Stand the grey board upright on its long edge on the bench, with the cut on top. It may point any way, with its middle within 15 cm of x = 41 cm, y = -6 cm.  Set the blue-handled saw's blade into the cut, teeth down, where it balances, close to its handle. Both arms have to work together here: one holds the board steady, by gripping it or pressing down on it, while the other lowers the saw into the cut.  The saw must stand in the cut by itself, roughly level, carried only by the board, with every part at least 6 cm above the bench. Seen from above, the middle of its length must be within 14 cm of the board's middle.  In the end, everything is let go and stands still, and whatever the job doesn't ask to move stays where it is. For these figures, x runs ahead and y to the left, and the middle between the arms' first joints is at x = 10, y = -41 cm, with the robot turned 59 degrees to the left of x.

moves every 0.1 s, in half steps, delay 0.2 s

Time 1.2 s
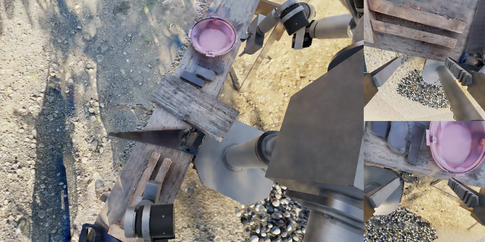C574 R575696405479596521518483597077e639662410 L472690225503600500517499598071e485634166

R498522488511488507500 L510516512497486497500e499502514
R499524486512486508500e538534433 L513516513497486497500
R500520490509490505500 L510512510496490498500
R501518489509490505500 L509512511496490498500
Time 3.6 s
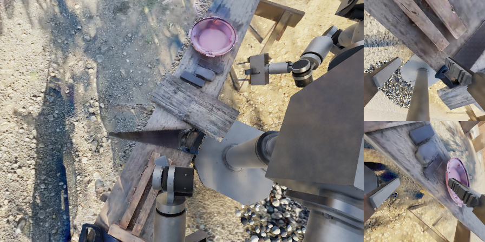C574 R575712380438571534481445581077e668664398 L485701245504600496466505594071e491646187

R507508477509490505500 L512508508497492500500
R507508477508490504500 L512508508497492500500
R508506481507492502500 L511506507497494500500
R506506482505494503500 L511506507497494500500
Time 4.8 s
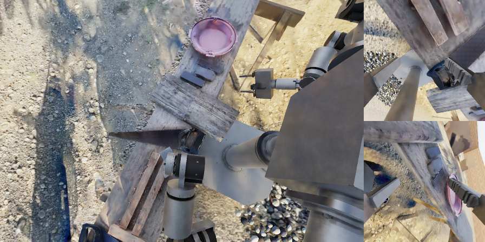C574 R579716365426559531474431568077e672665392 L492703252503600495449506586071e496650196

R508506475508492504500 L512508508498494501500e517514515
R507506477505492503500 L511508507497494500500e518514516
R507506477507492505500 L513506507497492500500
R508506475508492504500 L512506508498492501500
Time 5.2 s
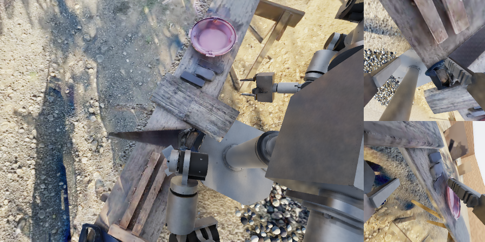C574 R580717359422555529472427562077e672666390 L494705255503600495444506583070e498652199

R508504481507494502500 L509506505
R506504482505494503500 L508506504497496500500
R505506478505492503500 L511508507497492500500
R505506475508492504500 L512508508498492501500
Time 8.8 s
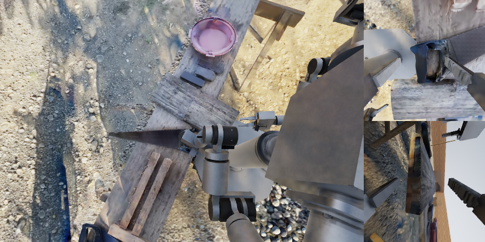C574 R575728313403524500477404513077e654675365 L513718278493600498411495546070e529663220

R488508489505496503500 L509508505498496501500
R490508490504496502500 L508508504e514502504
R491506492504496502500 L507508502500498500500e511502504
R492504494504496502500 L507508502500496500500
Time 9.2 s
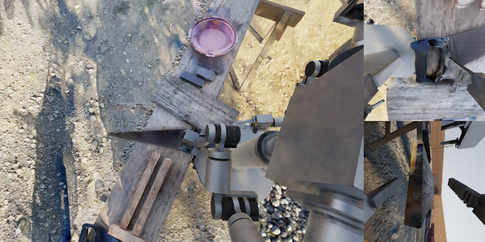C574 R572729309402521497479403510077e651675362 L514719280492600498410493543070e531663221

R492504494504496502500 L507508502
R492506496504496502500 L506506501498498501500
R492506496 L503506500
R495504497503498500500 L503506500497498500500
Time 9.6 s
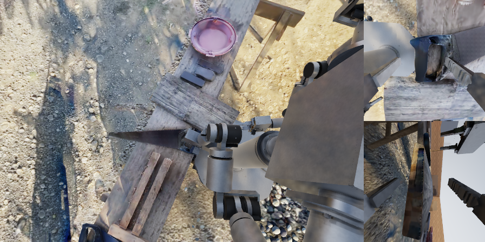C574 R570730307402520494480402506077e649675361 L516720281491600499409492540070e532664221

R495504497 L506506501
R496504498503498500500 L504504499500500500500
R496504498 L503504497
R497504500501498502500 L503506497
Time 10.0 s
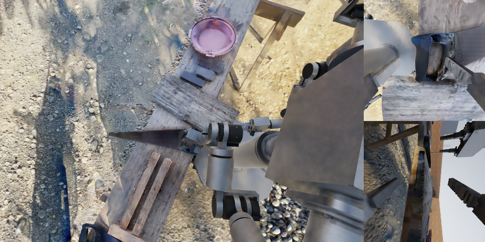C574 R569730306402519493480402505077e648675360 L517721282491600499408492539070e531663221

R497504500 L503506497497498500500
R497504500503498500500 L502504499
R497502500 L502504499
R497504500503500500500 L503504497500500500500
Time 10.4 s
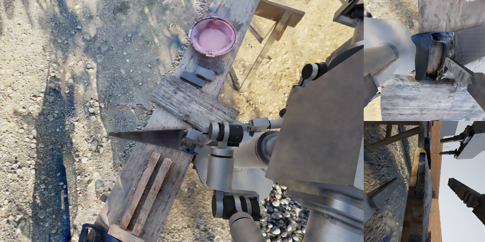C574 R568731305402519492481402504077e647675359 L517722282491600499408492537070e531663222

R497504500501498502500 L503504497
R497502500 L503504497
R497504503503500500500 L503506497498500501500
R498504501 L503506497
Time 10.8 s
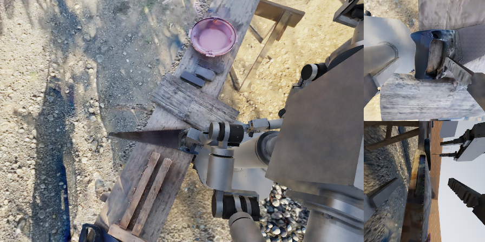C574 R567731304402518490482402503077e646675358 L517721283491600500407492537070e531663222

R499502498503498500500 L503504497497498500500
R497504500 L503504497
R498504501 L503504497
L500504497
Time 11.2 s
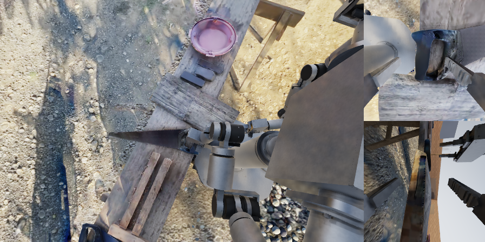C574 R567731304402518490482402502077e646675358 L518722283490600499407491535070e531663222

L499504496
R500502503 L501504494
R500502503 L502502496
hold
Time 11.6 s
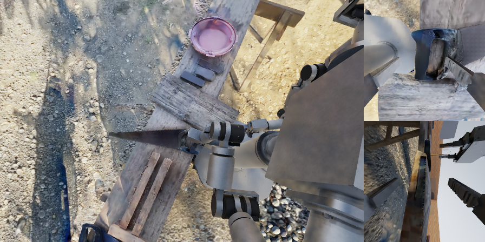C574 R567731303402518490482402502077e645675358 L518722284491600499407491536070e531663222

hold
hold
R489504499 L499510498
R477506498501498502500 L499518498
R472506494 L497520500
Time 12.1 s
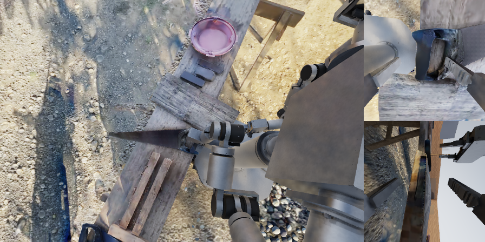C574 R566732304402518490482402501077e645675357 L518723284491600499407492536070e531663222

R472506494 L497520500
R473506496 L496520498e515508496
R473506496500498500500 L496520498e517508496
R475506495 L499520498
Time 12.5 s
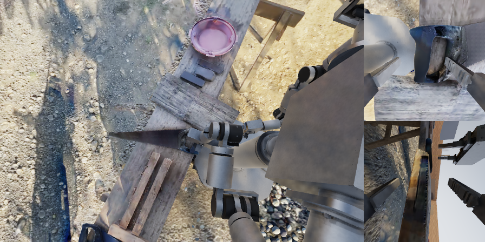C574 R560733303402517489483402500077e641675354 L517727284490600499407491536070e531663222

R476506496 L498518501
R478504495 L497516500
R481504495502498499500 L499514498
R485504497e487500500 L499512498
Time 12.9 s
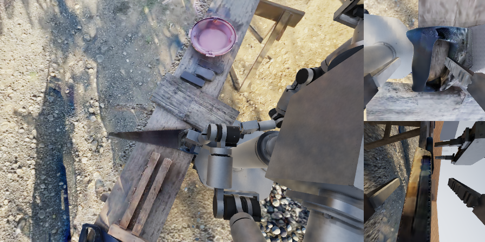C574 R555735302402517488482402500077e638674352 L516731283491600499407492536070e532664221

R487502500 L499510498
R487502497 L498508501
R487504497 L498510501
R487502497 L499508498e510506497
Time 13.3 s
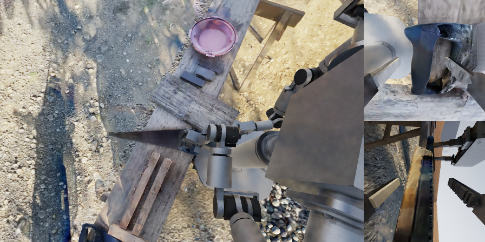C574 R552735301402518488482402499077e636674351 L517733284491600499407492536070e533664221

R490502498 L499508498e510506497
R490502498 L500508500
R492502499 L500506500
R492500499 L500506500
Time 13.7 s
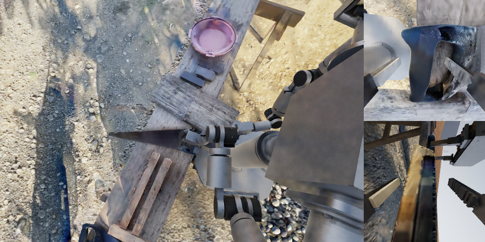C574 R550736301402518488482402499077e635673349 L516735283490600498407492536070e533664220

R493502498 L498506501
R493502498 L500504500
R494500499500498500500e492500506 L499504498
R494500499e492502509
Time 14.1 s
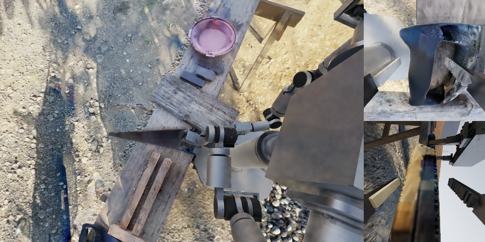C574 R548736301402518488482402499077e634673348 L516737283490600499407492536070e533664220

R494502502 L500504500
R496502498
R496502498 L500502500
R496500498 L498504501502502499500
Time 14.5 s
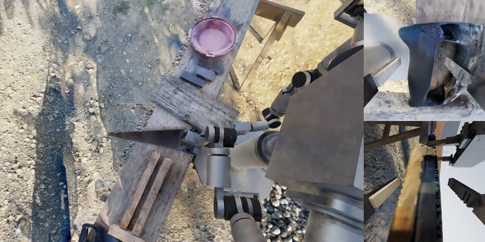C574 R547737301403518487482402499077e633673347 L516737283490600499407492536070e533664220

R494500499 L500504500
R494502499 L500504500
R496502498 L500504500
R496500498e494500505
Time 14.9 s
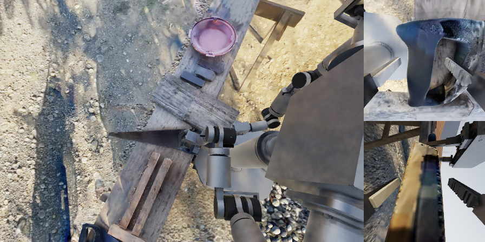C574 R546737300403518487482402499077e632672346 L516737284491600500407491536070e533664220

R496500498e494500505 L500504500
R496500501
R498500501500500500460 L500500500500500500460
R500500500500500500460 L500500500500500500460
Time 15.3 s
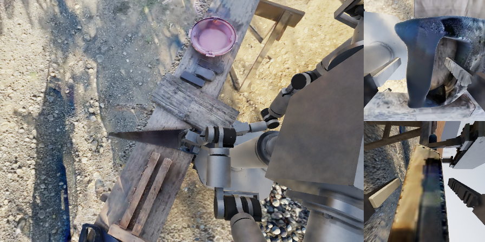C574 R546737300403519486481402499077e631672345 L516738284491600500407491536070e533664220

R500500500500500500460 L500500500500500500460
R500502500500500500460 L499500498500500503460
R500500500500500500460 L500500500498500501461
R500500500502500499460 L500500500500500500461
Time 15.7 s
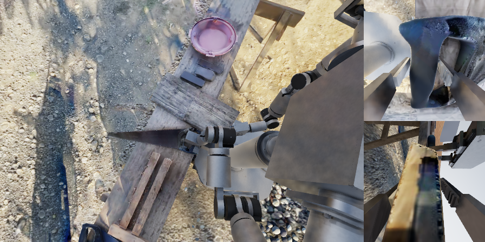C574 R545736300402517486482402500048e631672346 L516738284491600500407491537040e533664220

hold
hold
hold
hold
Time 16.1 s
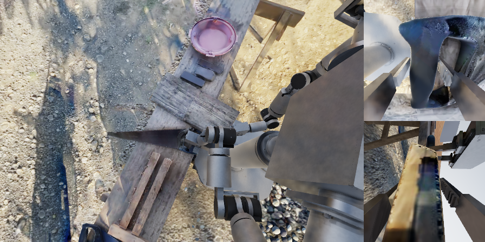C574 R545736299403518486482402500047e631672346 L516738284491600500408491537040e533665220

R508502509499504498490 L490492503502504506490
R514502517499508498490 L480486504502508512490
R515502521499510498490 L477484503501508514490
R515502521499510498490 L478484505501508514490e527510499
R515502521497512500490 L481488502500508513490e534510501
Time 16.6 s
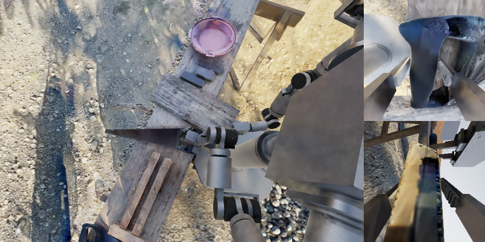C574 R547736302402518490482402499048e632672346 L513736284484599501410485540040e534665219

R516502523496514498460 L486492501502506512490
R517502525497512497460e508502506 L483492504502506512490
R516502526499512498460 L481492502502506512490
R515502524496512498490 L484492503502506512490e520508496
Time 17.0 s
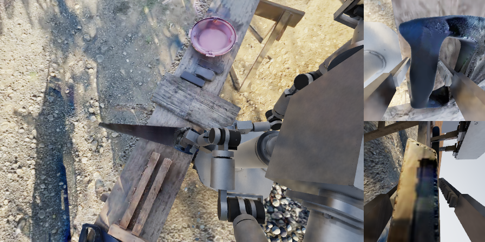C574 R550736306402518498482402501046e635673345 L509734284475597502414476545040e537667218

R515502524496512498490 L483492504500508513490e529510497
R514500527496514498490 L483490504501508514490
R514500527496514498490 L478488505503510516490
R512500524497512500490 L480490504502508512490e521508494
